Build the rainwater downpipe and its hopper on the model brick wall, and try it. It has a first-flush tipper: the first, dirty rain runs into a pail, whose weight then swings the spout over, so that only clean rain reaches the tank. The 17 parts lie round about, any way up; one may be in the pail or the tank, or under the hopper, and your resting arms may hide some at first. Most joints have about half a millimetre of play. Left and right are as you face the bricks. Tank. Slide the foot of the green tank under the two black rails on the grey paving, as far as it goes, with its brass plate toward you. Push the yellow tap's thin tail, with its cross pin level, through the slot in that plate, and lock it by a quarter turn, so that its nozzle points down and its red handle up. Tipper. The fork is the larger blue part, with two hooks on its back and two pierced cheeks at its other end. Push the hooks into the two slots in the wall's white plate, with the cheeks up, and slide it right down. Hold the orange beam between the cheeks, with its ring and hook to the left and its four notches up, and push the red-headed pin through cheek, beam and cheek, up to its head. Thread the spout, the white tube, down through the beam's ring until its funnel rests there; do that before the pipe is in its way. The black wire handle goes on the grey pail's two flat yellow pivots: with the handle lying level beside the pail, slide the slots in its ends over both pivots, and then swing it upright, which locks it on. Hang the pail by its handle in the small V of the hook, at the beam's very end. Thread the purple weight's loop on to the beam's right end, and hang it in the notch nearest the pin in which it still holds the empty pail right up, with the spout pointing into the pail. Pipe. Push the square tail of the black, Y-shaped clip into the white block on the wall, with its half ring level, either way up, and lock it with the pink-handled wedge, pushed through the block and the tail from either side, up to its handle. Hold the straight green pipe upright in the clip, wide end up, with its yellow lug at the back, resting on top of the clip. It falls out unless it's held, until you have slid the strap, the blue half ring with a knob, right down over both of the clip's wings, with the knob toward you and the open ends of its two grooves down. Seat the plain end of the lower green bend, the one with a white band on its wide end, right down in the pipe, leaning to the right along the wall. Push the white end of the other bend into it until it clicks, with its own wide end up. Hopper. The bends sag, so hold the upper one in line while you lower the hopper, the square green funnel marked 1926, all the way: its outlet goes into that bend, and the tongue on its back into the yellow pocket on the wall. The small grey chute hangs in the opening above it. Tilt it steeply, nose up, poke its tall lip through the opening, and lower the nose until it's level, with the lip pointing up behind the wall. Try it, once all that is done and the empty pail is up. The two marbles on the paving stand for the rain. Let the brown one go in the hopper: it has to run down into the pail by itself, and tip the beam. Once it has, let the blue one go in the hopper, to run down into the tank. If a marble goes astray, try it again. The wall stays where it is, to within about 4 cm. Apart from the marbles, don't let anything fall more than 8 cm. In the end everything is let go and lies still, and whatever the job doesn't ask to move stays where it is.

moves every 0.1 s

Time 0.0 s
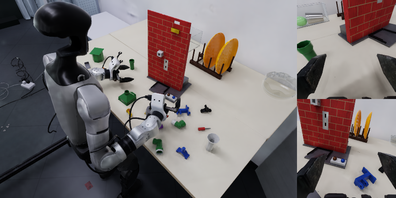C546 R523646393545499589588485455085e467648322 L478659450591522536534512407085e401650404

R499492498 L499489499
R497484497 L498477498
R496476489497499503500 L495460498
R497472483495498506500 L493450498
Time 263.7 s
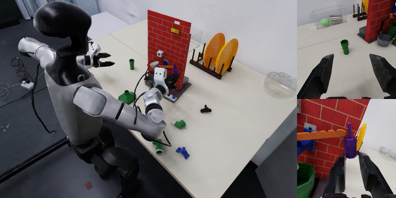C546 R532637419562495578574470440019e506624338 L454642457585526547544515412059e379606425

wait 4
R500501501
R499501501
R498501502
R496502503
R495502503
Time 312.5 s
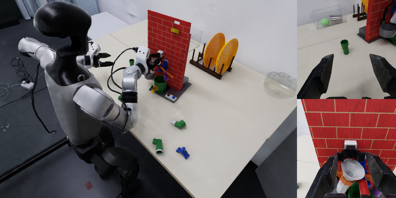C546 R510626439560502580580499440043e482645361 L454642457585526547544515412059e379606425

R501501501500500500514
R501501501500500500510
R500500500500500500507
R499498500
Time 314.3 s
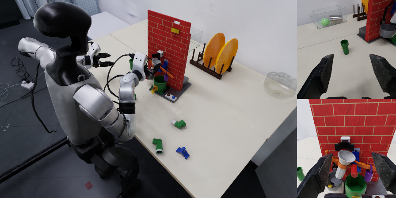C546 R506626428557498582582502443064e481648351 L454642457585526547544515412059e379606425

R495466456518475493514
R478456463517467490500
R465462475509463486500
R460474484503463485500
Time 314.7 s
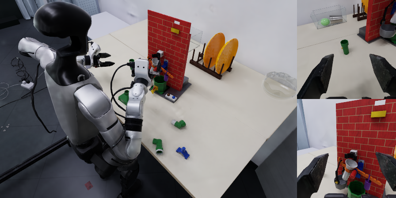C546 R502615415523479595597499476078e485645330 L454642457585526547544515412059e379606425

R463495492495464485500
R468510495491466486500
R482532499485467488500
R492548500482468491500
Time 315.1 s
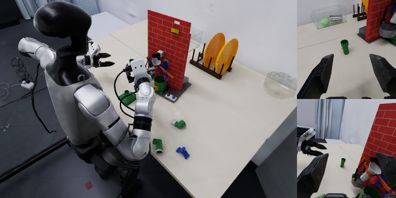C546 R488615413476487596596480521078e492638326 L454642457585526547544515412059e379606425

R501564499480473495500
R505571496480478499500
R502573491481481501500
R497572487482482502500
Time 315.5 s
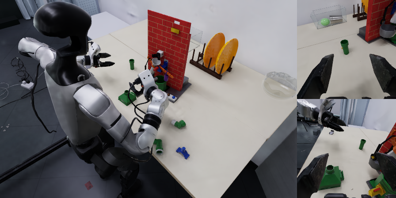C546 R487641412444512582581486557078e495638332 L454642457585526547544515412059e379606425

R493567483483484502500
R492561482485486501500
R493547484488489501500
R495536487491492501500
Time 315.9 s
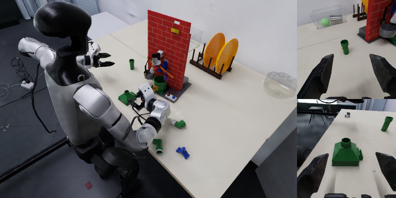C546 R483660407430523568569498572078e494640336 L454642457585526547544515412059e379606425

R499520492495496501500
R502509495
R504502497
R503500498
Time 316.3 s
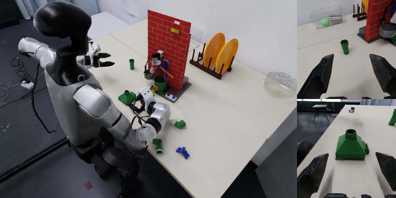C546 R482664406428525565567500574078e493641337 L454642457585526547544515412059e379606425

R503500498
R503500499
R503499499
R503499499
R502499499
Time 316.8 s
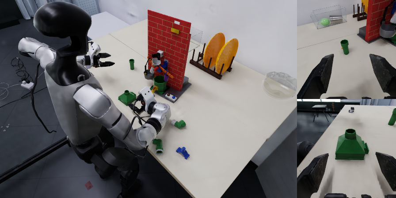C546 R483664406428525565567500574078e493641337 L454642457585526547544515412059e379606425

hold
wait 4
R496503504
R492505508
R488508511
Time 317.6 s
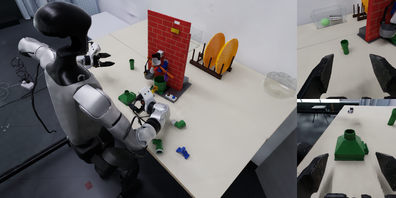C546 R482665407429524566568501573078e493641338 L454642457585526547544515412059e379606425

R486509512
R487509512
R487508512499499498500
R491505508
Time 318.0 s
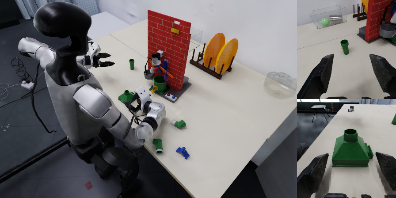C546 R478667410429525566568501573078e491643340 L454642457585526547544515412059e379606425

R495503504
R497500503500499499460
R497499503500499500460
R497499502500499500460
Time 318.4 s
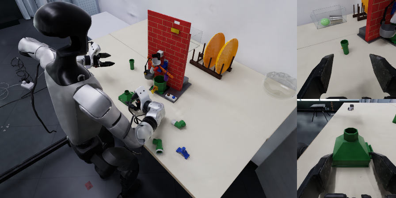C546 R478668411429526566568502573062e491643341 L454642457585526547544515412059e379606425

R497499502501499500460
R498499502501499499460
R499499501501500499460
hold
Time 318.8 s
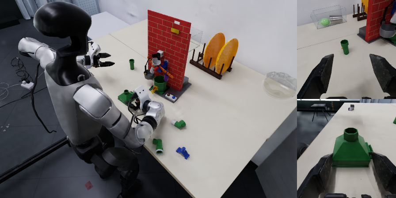C546 R477668412429526565568501573062e491643341 L454642457585526547544515412059e379606425

hold
hold
hold
R500494499
R500487500
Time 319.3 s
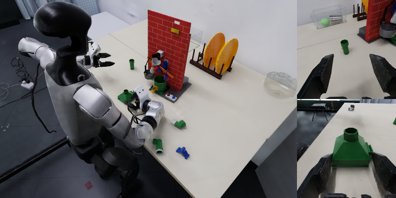C546 R477667411429527565568500574062e492642340 L454642457585526547544515412059e379606425

R500479500
R500474501
R501474501
R500476501
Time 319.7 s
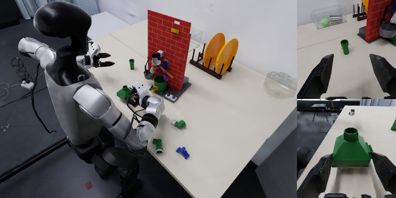C546 R477660411429527565568501574062e494640338 L454642457585526547544515412059e379606425

R501484502
R501491502
R502495502
R502496502
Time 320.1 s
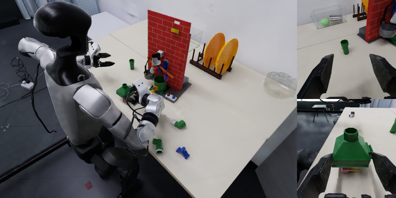C546 R476657411429527565568501574062e494640337 L454642457585526547544515412059e379606425

R502496502
R502497501
hold
hold
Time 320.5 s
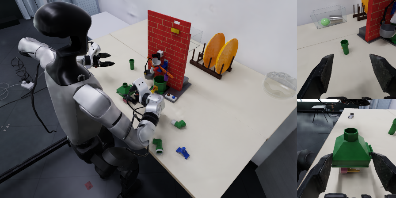C546 R477657411429526566568501573062e495639338 L454642457585526547544515412059e379606425

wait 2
R498495502500496494490 L496500511501495501500
R496490504500493488490 L491499521501490501500
R492484506500487477490 L485498537503484502500
R489482507500483471490 L481496546504480502500
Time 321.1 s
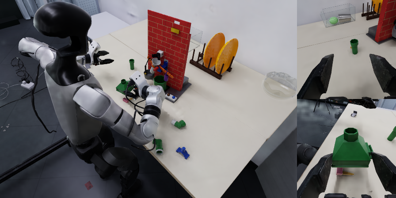C546 R476652413428534561562491578062e498636340 L452642462580526555552516416059e379606425

R490479507502483465490 L482497543503482502500
R492480506504484463490 L485498535502485502500
R497481506508488462490 L491499520502491501500
R501482507512490462490 L496499510501496501500
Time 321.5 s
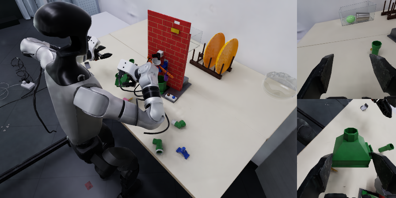C546 R473641417441563550529459586062e506625349 L447641475568525569566519428059e380607426

R505483509517492464490 L498501503
R506482511521492465490 L498501502
R507483514525492466490
R506483515527492467490
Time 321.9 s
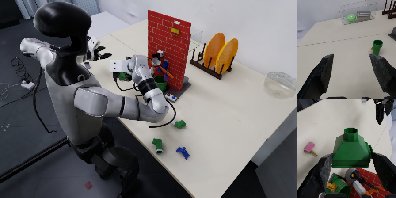C546 R474635420463568563497432573062e508618351 L447641475567526570567520428059e380607426

R503486517528491469490
R501487519528489469490
R496493521528486470490
R493497522527484470490e497506506
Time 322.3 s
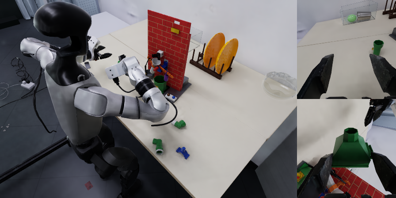C546 R473631426473555579461419543062e508617351 L446641475567525570567520428059e380607426

R486506522524480470490
R482512523522478471490
R479521522518475470490
R476526522515473470490
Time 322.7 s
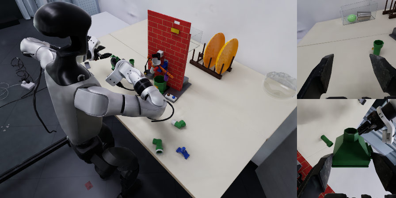C546 R464635433464543583428431505062e507618357 L446641475567526570567520428059e380607426

R476532520511471470490
R478535519508470470490
R486534517505471469490
R492532517504472468490
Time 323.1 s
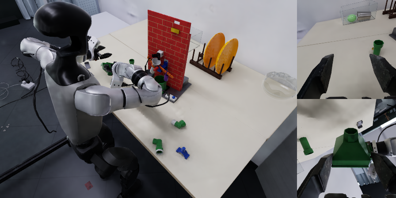C546 R454645439450550571414460467062e503615368 L446641475567526570567520428059e380607426

R499529516503475468490
R503527516502476468490
R507525513502481473490
R508525512502486479490
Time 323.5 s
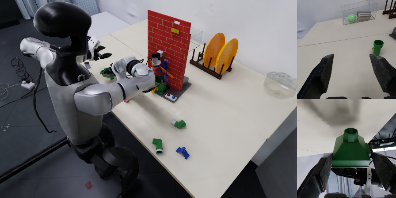C546 R452654443450565557420490441062e497609378 L446641475567526570567520428059e380607426

R509522509502493487490
R507518508502496491490
R506515506502499495490e494499506
R504516504501500497490e494500505
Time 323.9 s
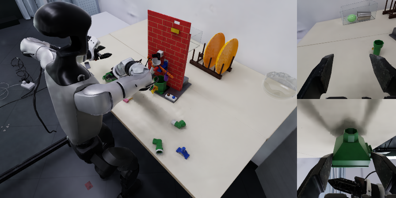C546 R453660444452569554423497436062e494609381 L446641475567526570567520428059e380607426

R505510504
R504504505
R504501504
R503500504
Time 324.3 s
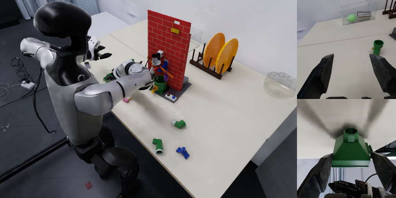C546 R453662444453569554423498436062e494609381 L446641475567526570567520428059e380607426

R503500503
R503500503
R502500502
R502500502
